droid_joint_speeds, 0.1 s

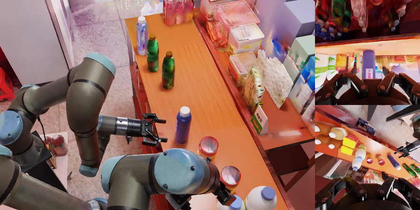R joints 45 -126 110 -96 -70 -40, 381 -365 805, 49 2 -87, 0 100 2, 88. L joints 39 -37 132 -263 -76 -3, 517 -14 456, 79 -58 -22, 59 81 0, 87. Camera 79 -512 1539, 37 47 -80, 79 -62 0

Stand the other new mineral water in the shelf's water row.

[0.00, 0.00, 0.00, 0.00, 0.00, 0.00, 0.00, 0.09, -0.27, -0.31, 0.57, -0.09, 0.02, 0.00]
